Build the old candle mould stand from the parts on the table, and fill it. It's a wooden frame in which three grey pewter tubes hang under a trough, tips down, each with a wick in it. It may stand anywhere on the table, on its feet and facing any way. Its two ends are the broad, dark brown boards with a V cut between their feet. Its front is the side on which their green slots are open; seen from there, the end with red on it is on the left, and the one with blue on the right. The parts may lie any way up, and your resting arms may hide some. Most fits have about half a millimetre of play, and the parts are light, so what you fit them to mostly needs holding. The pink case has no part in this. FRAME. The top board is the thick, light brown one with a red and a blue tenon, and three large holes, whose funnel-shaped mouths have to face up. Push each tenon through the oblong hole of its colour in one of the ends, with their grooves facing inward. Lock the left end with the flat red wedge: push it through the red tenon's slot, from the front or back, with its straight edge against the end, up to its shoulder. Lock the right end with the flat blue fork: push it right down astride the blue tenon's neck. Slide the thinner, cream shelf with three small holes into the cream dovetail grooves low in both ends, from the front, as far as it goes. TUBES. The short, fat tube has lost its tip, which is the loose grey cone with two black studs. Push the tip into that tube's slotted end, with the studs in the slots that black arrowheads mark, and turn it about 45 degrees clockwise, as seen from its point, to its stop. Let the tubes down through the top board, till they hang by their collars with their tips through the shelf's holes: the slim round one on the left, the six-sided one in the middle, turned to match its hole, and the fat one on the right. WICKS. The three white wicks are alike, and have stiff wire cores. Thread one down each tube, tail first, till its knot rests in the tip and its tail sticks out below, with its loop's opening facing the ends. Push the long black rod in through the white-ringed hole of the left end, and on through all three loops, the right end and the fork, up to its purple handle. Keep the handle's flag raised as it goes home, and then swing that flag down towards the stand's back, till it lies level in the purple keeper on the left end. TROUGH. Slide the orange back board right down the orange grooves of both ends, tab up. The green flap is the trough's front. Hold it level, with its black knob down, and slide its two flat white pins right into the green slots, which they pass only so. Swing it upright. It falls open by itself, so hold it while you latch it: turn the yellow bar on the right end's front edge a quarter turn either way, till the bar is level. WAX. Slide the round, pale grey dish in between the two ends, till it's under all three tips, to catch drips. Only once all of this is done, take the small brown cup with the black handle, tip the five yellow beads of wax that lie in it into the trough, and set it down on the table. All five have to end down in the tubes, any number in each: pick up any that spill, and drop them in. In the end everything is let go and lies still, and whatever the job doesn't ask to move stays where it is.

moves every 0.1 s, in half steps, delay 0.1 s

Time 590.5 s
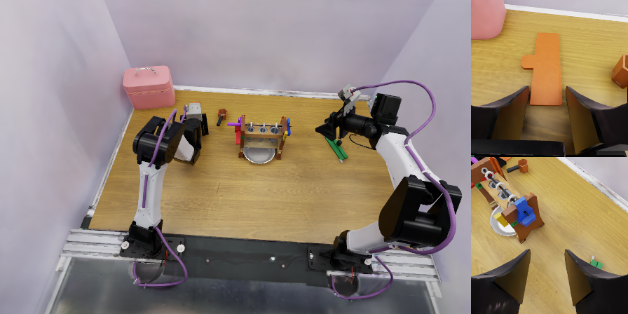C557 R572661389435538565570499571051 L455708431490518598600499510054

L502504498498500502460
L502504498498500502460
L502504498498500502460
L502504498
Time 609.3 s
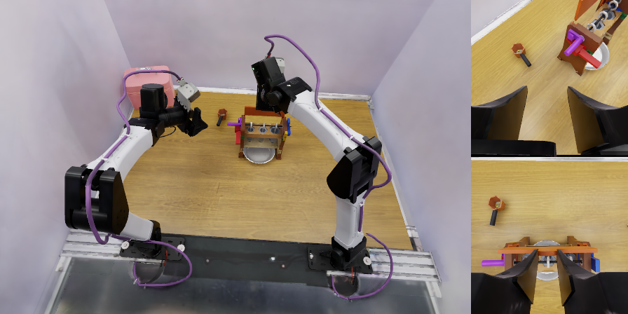C557 R526656406503565576600500495028 L469662393571539559564500423058

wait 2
R500504498
R500508498
R500510498
R498508500
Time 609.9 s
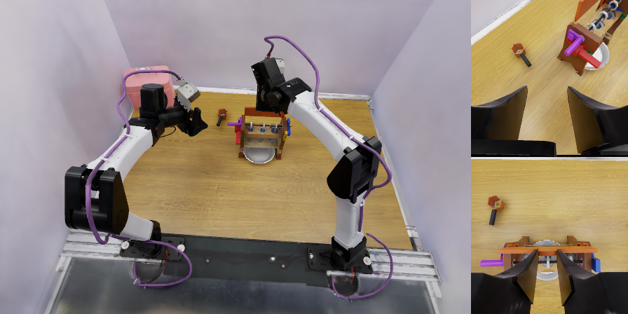C557 R526657406504565576600500495028 L469662393571539559564500423058

R498506502
R498506502
R500508502
R500506502
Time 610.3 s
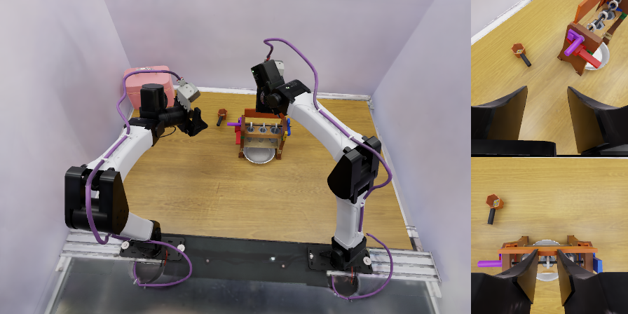C557 R526659406504565576600500495028 L469662393571539559564500423058

hold
hold
hold
hold
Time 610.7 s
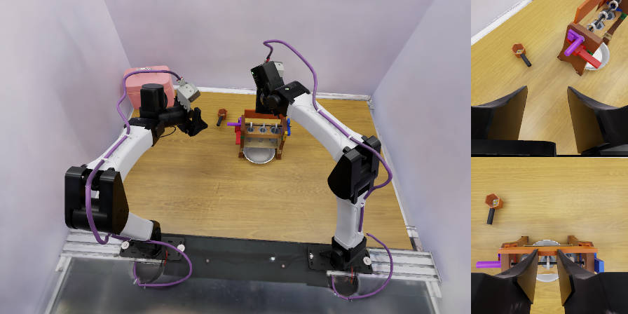C557 R526660406504565576600500495028 L469662393571539559564500423058

R500504500
R500512500
R500520500
R498524502
R498526500
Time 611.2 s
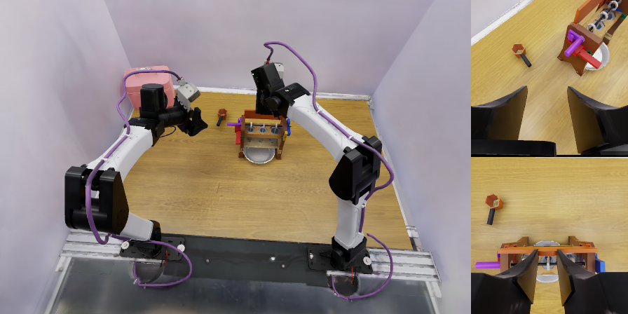C557 R526660406503565576600500496028 L469662393571539559564500423058

R498530500
R500528502
R500524502
R500522502
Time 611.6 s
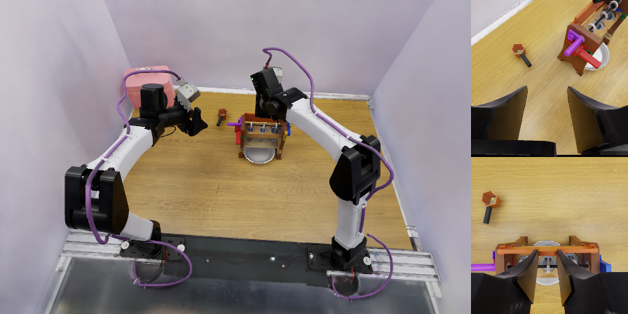C557 R526665406503565576600500496028 L469662393571539559564500423058

R498522500
R500524498496498500490
R502524494494498498490
R502522494494498498490
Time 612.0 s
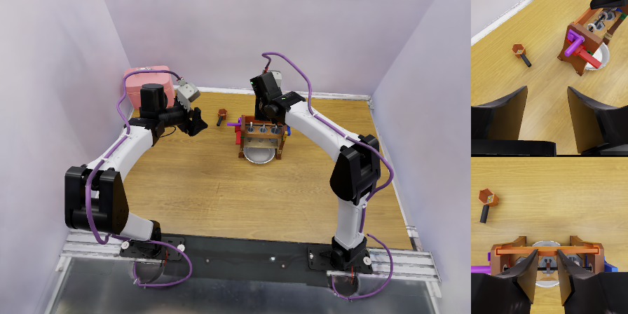C557 R526668406503565576600500496028 L469662393571539559564500423058

R501522492492498497490
R501524490492498497490
R501524490492498497490
R501524490492498497490
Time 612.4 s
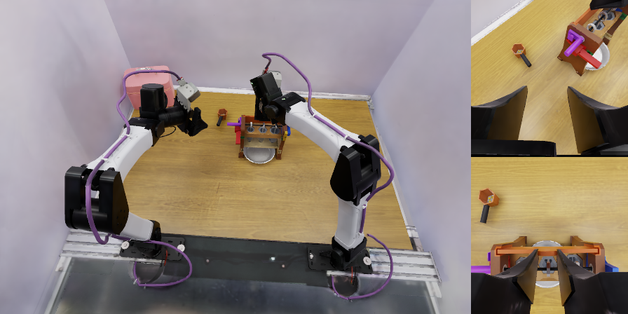C557 R526668406503565576600500496028 L469662393571539559564500423058

R502518494494498498490
R500510496496498498490
R500508498
R498504498498500500490
R500504498
R500504498
R500504500
R500506500
R500506498
R500504498
R500504498
R500504498
R500504498
R500504500
R500504498
R500504498
R500504498
R500504500
R500504500
hold
R500504500
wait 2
R500502500498500498525
R500502500498500498525
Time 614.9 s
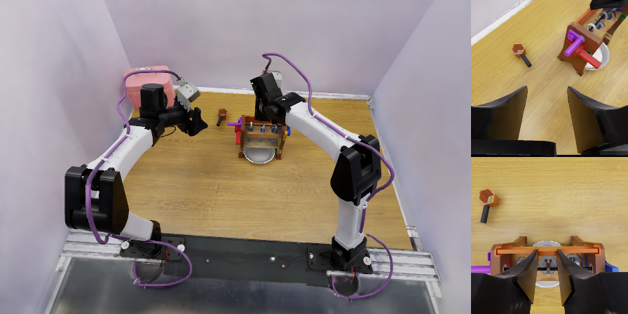C557 R526668406503565576600500496028 L469662393571539559564500423058

R500502500498500498524
R500500504
R498500506
R498500506
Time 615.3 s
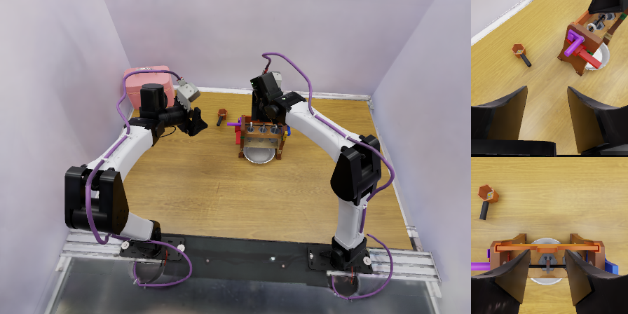C557 R526669405502566575600500497051 L469662393571539559564500423058

R498500506
R498502506
R500502504
hold
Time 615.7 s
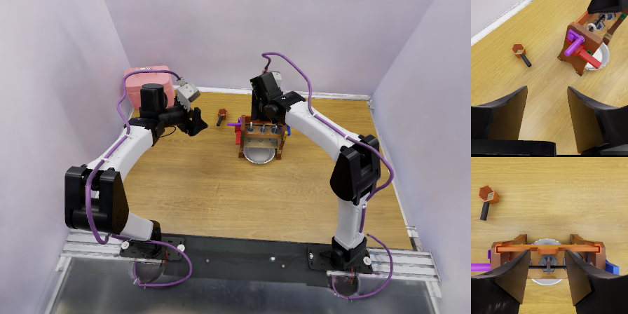C557 R526668405502566575600500497051 L469662393571539559564500423058

hold
hold
hold
hold
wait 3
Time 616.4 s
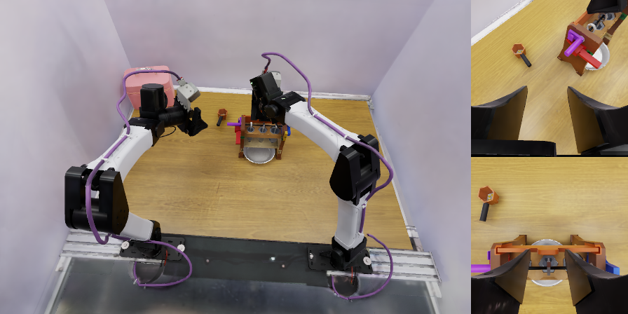C557 R526669406503566575600500497051 L469662393571539559564500423058

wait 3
R500494496
R495484492
R497476488
R499466488
R501456482
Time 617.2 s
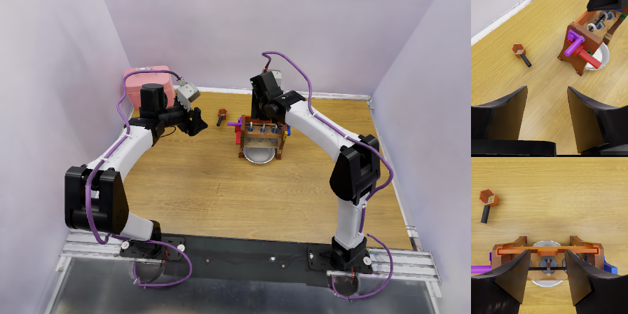C557 R526667406503565576600500496051 L469662393571539559564500423058

R502450478498498500500
R530450478498496500500
R557452478496494500500
R581446478496490500500
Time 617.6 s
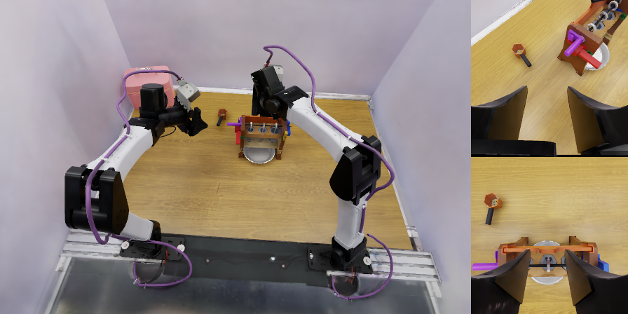C557 R526662406503564576600500496051 L469662393571539559564500423058

R596446475498486502500
R600454471498484502500
R590464467498480502500
R578470470502476502500
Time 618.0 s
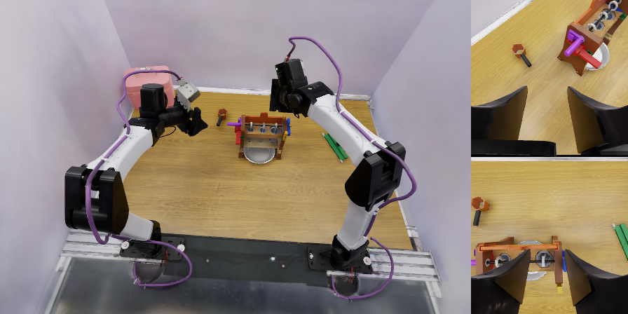C557 R542656404503565576600501495051 L469662393571539559564500423058

R574476472504472502500
R574478472506472502500
R573484479508472503481
R569490483510470503481
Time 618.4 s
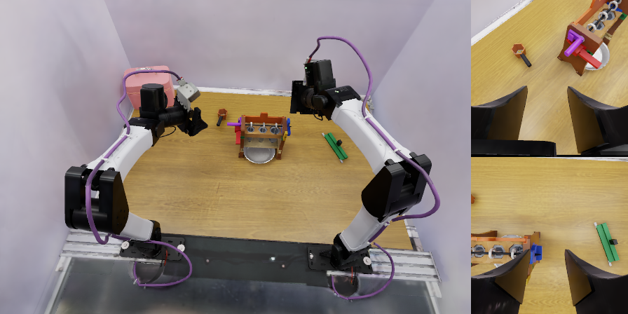C557 R557655401499565576600501500049 L469662393571539559564500423058

R567500485510470501486
R563512487510468501500
R559516490510468501500
R555520490512468501500
